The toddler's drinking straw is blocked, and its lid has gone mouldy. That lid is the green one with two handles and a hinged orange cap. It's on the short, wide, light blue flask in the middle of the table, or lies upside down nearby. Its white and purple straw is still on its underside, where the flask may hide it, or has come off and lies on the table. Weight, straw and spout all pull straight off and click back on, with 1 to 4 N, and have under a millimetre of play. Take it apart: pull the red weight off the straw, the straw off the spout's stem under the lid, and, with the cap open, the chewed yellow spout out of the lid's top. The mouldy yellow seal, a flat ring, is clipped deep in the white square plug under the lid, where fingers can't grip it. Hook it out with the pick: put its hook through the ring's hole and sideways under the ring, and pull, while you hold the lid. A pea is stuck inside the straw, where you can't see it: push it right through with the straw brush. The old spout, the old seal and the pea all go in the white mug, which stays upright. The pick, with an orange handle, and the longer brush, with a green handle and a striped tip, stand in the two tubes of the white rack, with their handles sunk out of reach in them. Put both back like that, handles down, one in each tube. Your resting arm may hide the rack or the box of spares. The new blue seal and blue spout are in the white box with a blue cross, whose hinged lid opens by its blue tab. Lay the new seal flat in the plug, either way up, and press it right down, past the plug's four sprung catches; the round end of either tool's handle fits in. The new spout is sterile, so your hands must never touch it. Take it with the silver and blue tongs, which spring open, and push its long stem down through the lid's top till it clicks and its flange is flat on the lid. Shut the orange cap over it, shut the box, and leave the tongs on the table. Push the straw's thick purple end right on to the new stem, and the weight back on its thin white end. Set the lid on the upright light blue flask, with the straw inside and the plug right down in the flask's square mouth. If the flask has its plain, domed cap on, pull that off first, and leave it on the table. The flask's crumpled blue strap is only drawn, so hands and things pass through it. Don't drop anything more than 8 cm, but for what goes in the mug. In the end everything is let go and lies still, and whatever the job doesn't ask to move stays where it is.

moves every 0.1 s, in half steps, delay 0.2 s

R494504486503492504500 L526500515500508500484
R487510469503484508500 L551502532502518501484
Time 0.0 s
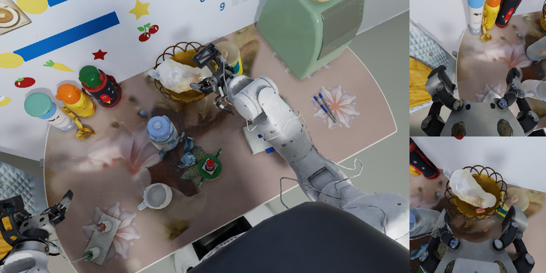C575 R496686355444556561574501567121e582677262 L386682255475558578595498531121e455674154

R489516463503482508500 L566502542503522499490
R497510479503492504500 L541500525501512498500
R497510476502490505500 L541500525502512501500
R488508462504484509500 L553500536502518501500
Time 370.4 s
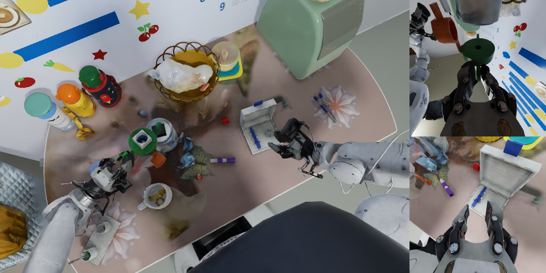C575 R555709304430558541558514580037e641607260 L444682286568494573427500568009e409639177

R543506531496508491500 L498494504
R542504532497508492500e506502479 L498494504
R554510534494510490500e507502477 L499496502
R565510544495514488500 L499496502
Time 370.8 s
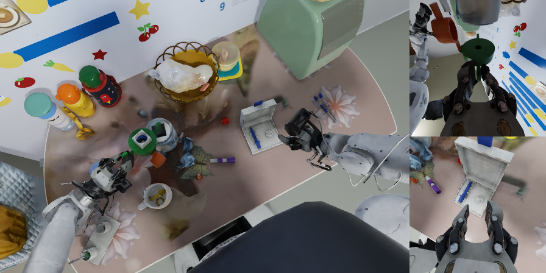C575 R565710311437565542564513576037e642604256 L443682286568494573427500568009e409639177

R543506531497508492500 L499496502e496492507
R543506531497508492500 L498496504e496492507
R554510534494510490500 L499498502
R566510542495512488500 L499498502
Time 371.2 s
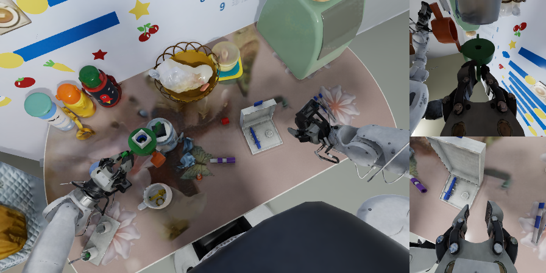C575 R575712317444570544570511571037e643605253 L443682286568494573427500568009e408639177

R543506531497508492500
R544506529497508492500 L499500502
R554510534494510490500
R564512541495512488500 L501500503
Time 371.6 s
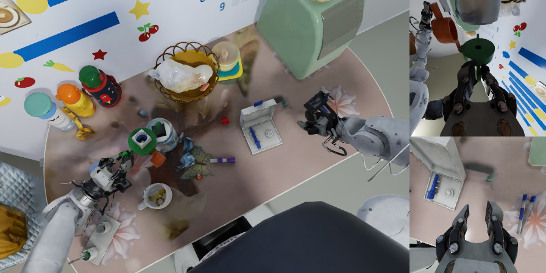C575 R585713324452575545575509565037e643605253 L443682286568494573427500568009e408638178

R539506529497506492500
R540508527496506494500 L501500503
R552510535496510491500 L499502502503498499493
R561510540495512488500e499516506
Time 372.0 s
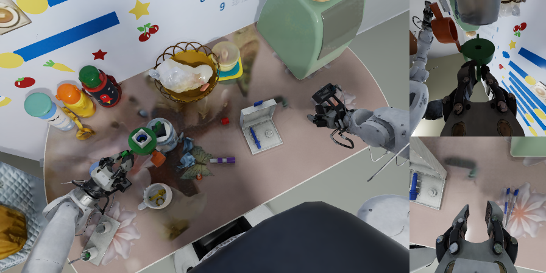C575 R595715330460579545580506560037e643605254 L443682286568494573427500568009e408639178

R540506527496508494500e501514503
R533506523498506495500
R533508519496506494500 L501500503
R530508520498506495500
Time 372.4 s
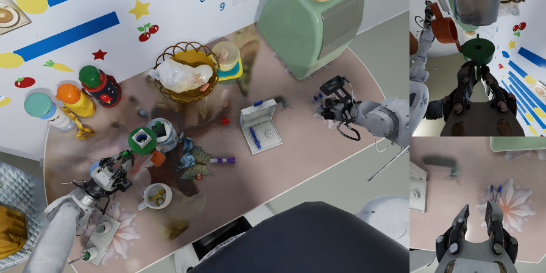C575 R605716337467583546584503554037e643607256 L443683286568493573426500568009e409639178

R523504516497504496500
R519504512
R516504513499502497500
R513504509
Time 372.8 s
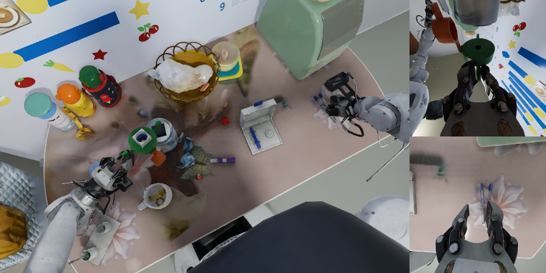C575 R611718340472585545586502551037e642608257 L443683287567493573426500568009e409639178

R512504506499502497500
R512504506497502496500
R512504508 L499500502
R507502508499502497500
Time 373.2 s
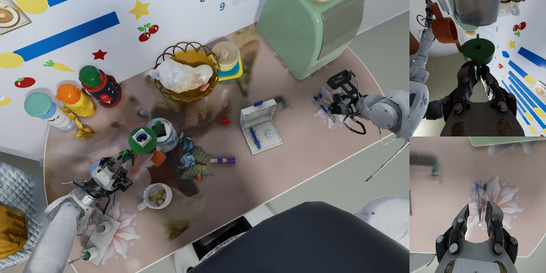C575 R613718341474585545587500550037e642608258 L443683287567493574426500568009e409639178

R505502503
hold
hold
hold
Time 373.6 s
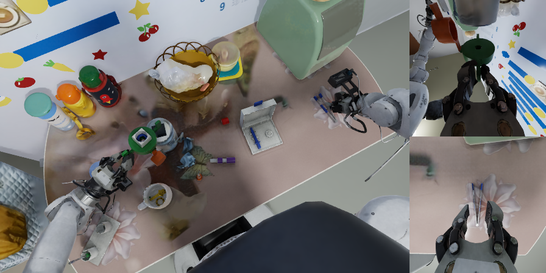C575 R615718343476586545588499548037e642609259 L443683287567493574426500567009e409639179

R495516506
R492530512
R493534510
R498522504
R500518504
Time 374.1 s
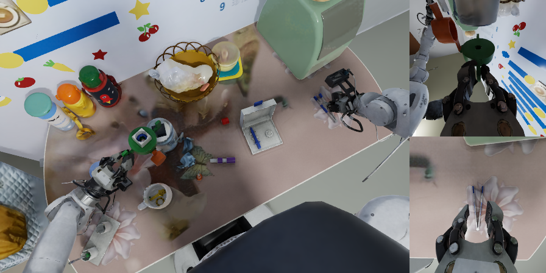C575 R614722344475586545587500549037e641610262 L443683287567493574426500568009e409639179

R500518504
R498518504
R499516502
R502514501
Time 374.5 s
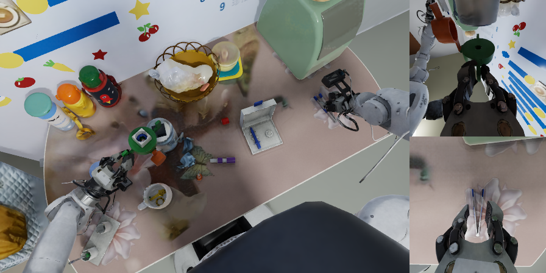C575 R613725346475586545587500549037e639612266 L443683287567493574426500568009e409639179

R502514501
R501516503
R500512500
R504508497498500499479
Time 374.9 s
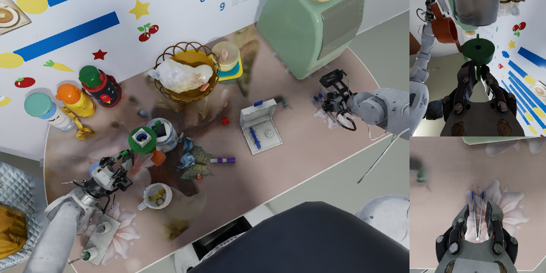C575 R612727347475586545587500549037e638613268 L443683287567493574426500568009e409639179

R504504496498500499479
R504504496500500500486
R502504496
R503504495
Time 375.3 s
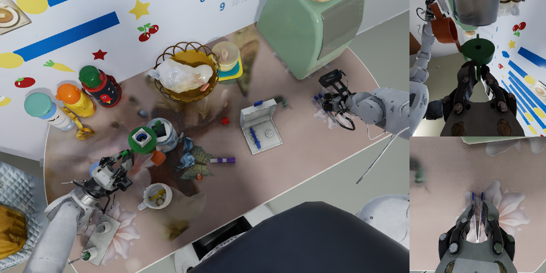C575 R612728348475586545587500549019e638613269 L443683287567493574426500568009e409639179

R503504495
R503504495
R503504495
R503504495
R503504495
R502504496
R502502496
hold
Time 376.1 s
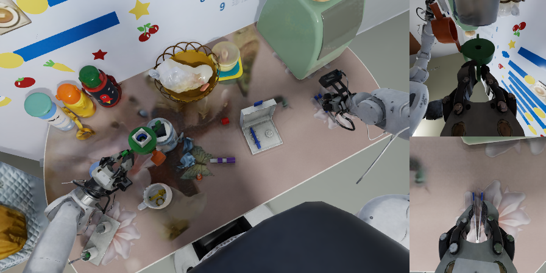C575 R612728347475586545587500549018e638613269 L443683287567493574426500568009e409639179

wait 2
R496474494
R491448487498502499500
R470436476499504502500
R448440460501504503500
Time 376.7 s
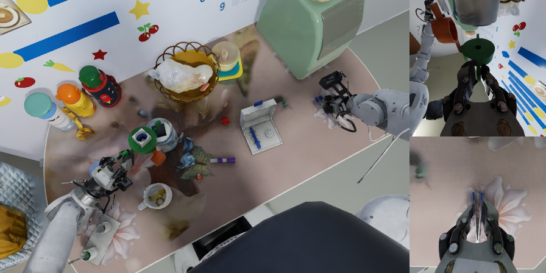C575 R612726345476587543587500548018e639612266 L443683287567493574426500568009e409639179

R441454452498502504500
R442464455
R445468459500500504500
R465480476
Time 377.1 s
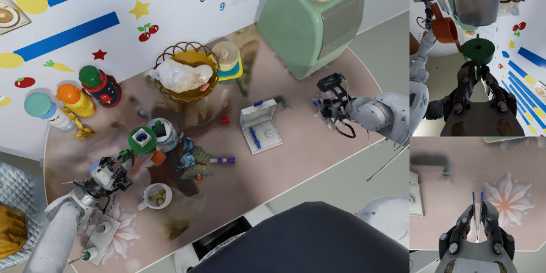C575 R604717336477588542589501546018e643608257 L443683287567493574426500568009e409639179

R465482476
R455480466498500499500
R441478457e504504479
R463484477e504508484
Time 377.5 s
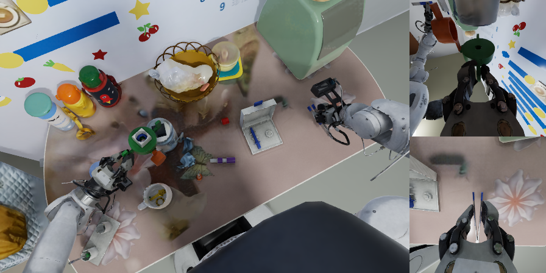C575 R596713329476588542589502546018e644606252 L443683287567493574426500568009e409639179

R460486477499502502500
R451486468498502499500
R434486458496500500500
R456492476
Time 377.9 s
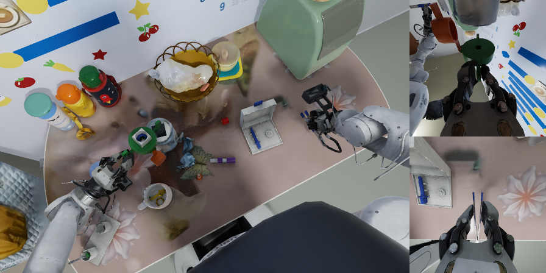C575 R588710322478589540589502545018e644607250 L443683287567493574426500568009e409639179

R455496477497500501500
R448500469496504498500
R432500457496500498500
R455500475
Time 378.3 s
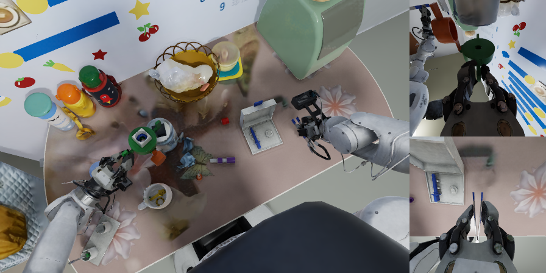C575 R579709315480590538590502543018e644608253 L443683287567493574426500568009e409639179

R455504473497500501500
R450508466496504498500
R436510454494502499500
R458504472
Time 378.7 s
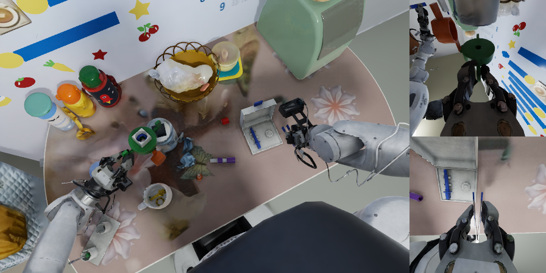C575 R570710308482592536591501541018e642610260 L443683287567493574426500568009e409639179

R462508469498500499500
R460514460497504496500
R451516446494502499500
R469508469
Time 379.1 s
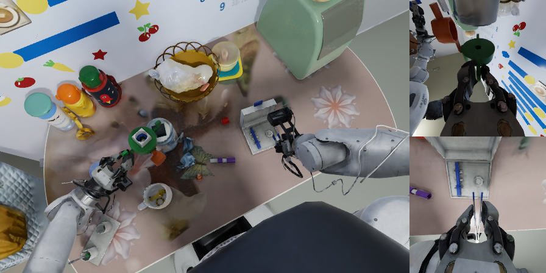C575 R562713300485593533592501538018e638614269 L443683287567493574426500568009e409639179

R476510477
R480516481498500504500
R489512486
R498504499
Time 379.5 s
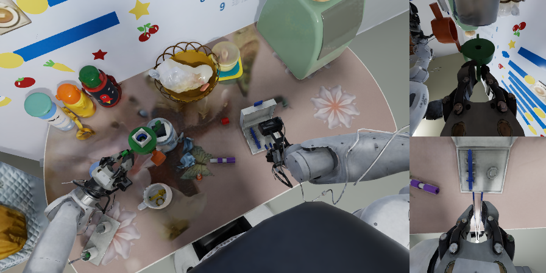C575 R555715293485594531593503538018e633616276 L443683287567493574426500568009e409639179

R500500504
R498500504
R498500504
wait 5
R496510500503500499500
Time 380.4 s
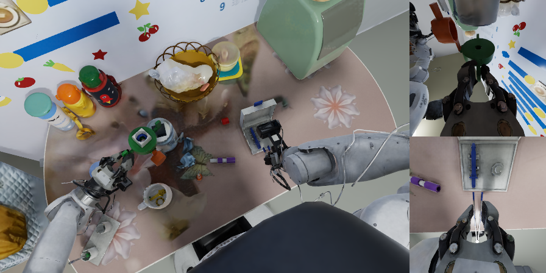C575 R555716292484594530593504538018e632617278 L443683287567493574426500568009e409639179

R492520498505500498500
R495522493505500498500
R496512496
R495508497504500497500
R492508503506502496500e454486551
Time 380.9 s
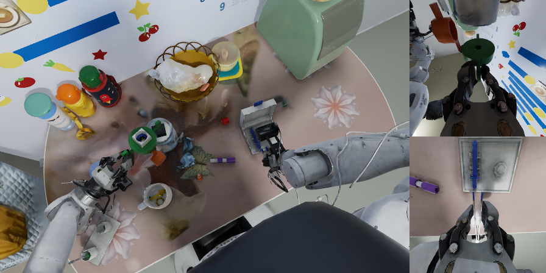C575 R554720291484593532593503538018e629618282 L443683287567493574426500568009e409639179

R492510503506500496500e452488550
R491508504505498498500
R493510501
R495508497
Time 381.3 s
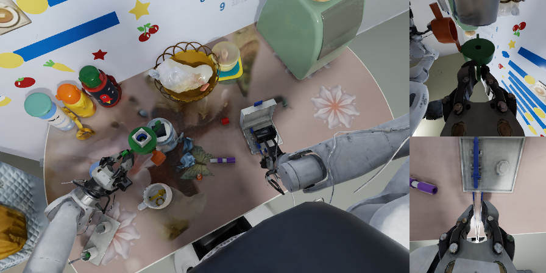C575 R553722291486592535593500537018e622617289 L443683287567493574426500568009e409639179

hold
hold
hold
hold
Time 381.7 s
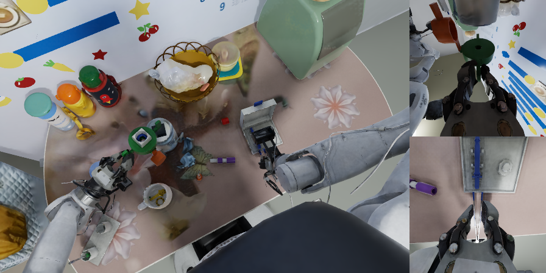C575 R552723291486592536593500537018e620618291 L443683287567493574426500568009e409639179

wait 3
R498502508501500503500
R495506515502500505500
R495506518
R496504516
R496502512
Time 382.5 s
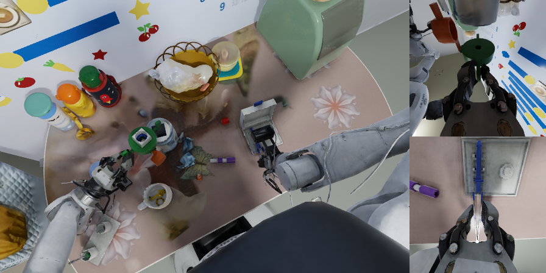C575 R551724292484592536593502537018e620618291 L443683287567493574426500568009e409639179

R495500513e484486514
R495500515e480484517
R495498513
R497500510
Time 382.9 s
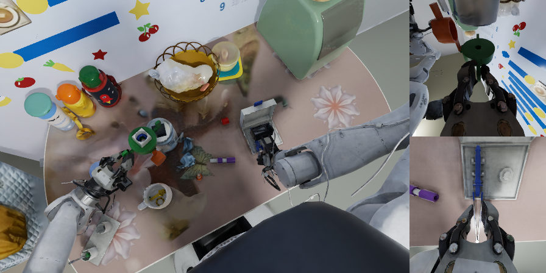C575 R550725295483592536593502536018e618617292 L443683287567493574426500568009e409639179

R498500508
R499500506500502500482
R498500504499502502482e489490508
R499500502499500502488e492490507
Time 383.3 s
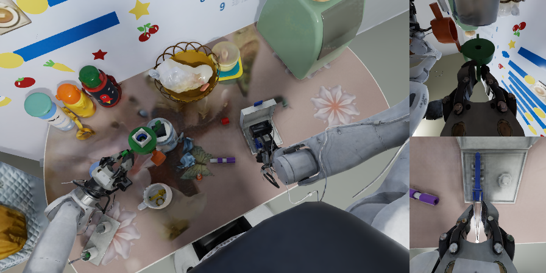C575 R550725296484592536593502536015e617615294 L443683287567493574426500568009e409639179

R501498503501498498488
R502498501501500498488
hold
hold
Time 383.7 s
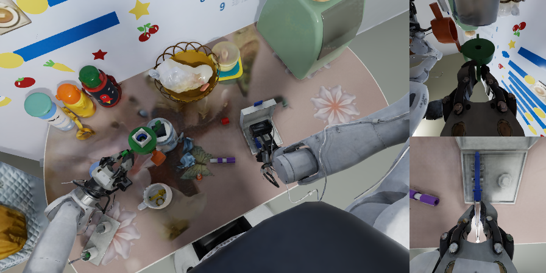C575 R550725297484592536593502536013e616614295 L443683287567493574426500568009e409639179

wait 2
R498486499499500502490
R500472500498500504490
R499464502495500513490
R501462503494500521490
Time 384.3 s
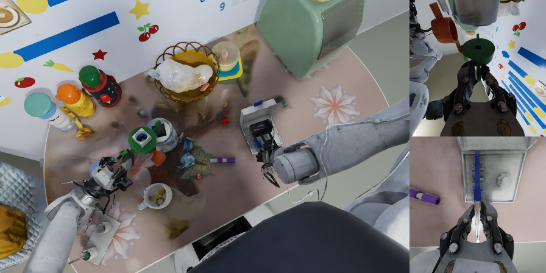C575 R550723296483592536593503536013e618614293 L443683287567493574426500568009e409639178

R500460504491502527490e531430464 L501498498501498503493
R490458502487506534490e466370523 L500496496504500504493
R506454519489502526490e450352533 L498488490512502511493
R518460522488504519490e468386506 L497482487520502517493
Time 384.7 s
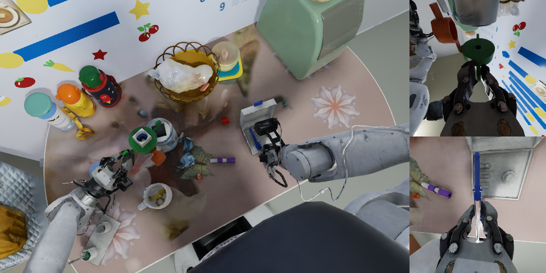C575 R547717293468591528591521537013e628610283 L444683287567493574426498567009e409639178

R503470515491500513490 L498474486527504523493
R493478501487498512490 L499472484529506526493
R489478499486498511490 L498472486529504526493
R489478499487496512490 L498472486528504525493
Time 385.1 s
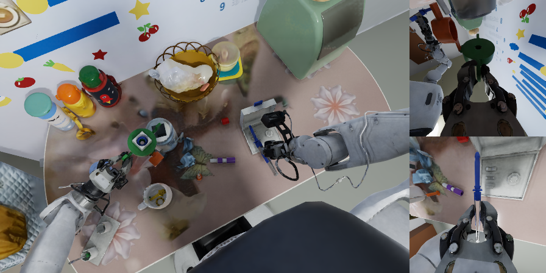C575 R547710294455587519586538533013e622591286 L444679284571491570430478568009e408638177

R487478498487496512490 L501474485527506527493
R488480496488498510490 L500474487528506528493
R486478497487498512490 L499474488527504527493e497494485
R486476497487496512490 L498476490527504527493e497494485
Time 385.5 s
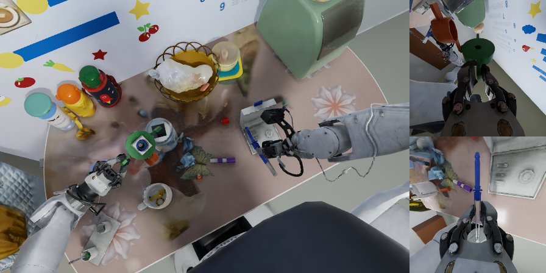C575 R543706293447584509582548531013e621586285 L444675280575492566440451563009e406635175

R487476500488496510490 L497478492527504527493
R486476497487498512490 L500480491526506529493
R483476498487498512490 L499478493526506529493
R486476497488498510490 L500478496525506531493
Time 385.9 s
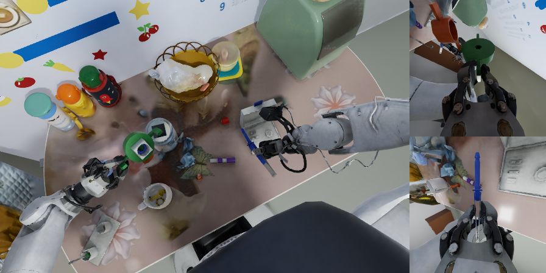C575 R540701291439580499576558528013e621584284 L445671278579496561454429553009e405633173

R483474498489496512490 L502480496525506531493
R481472497489496512490 L501480498525506531493
R481472497488498510490 L500484500523506530493
R479472496488496510490 L499482502523506530493e496492489
